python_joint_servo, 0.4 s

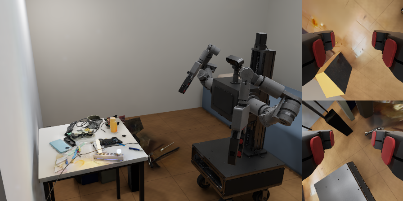R joints 141 30 -38 -116 -18 -123 -81, 253 -504 70, 54 1 -84, -52 -79 -34, 106. L joints -65 38 27 -91 -117 114 17, 440 567 48, 12 13 -98, -79 -59 -18, 106. Torso joints 197. Base. Camera 1299 1678 861, -31 -89 -34, -94 33 0
right.servo_j([2.468, 0.516, -0.664, -2.020, -0.310, -2.151, -1.408])
right.gripper.move(0.106)
left.servo_j([-1.133, 0.667, 0.479, -1.585, -2.046, 1.987, 0.291])
left.gripper.move(0.106)
torso.move(0.197)
base.move(0.000, 0.000, 0.000)

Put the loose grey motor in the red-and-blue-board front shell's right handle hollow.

left.servo_j([-0.906, 0.938, 0.211, -1.526, -2.172, 1.933, 0.513])
base.move(0.000, 0.000, -0.001)
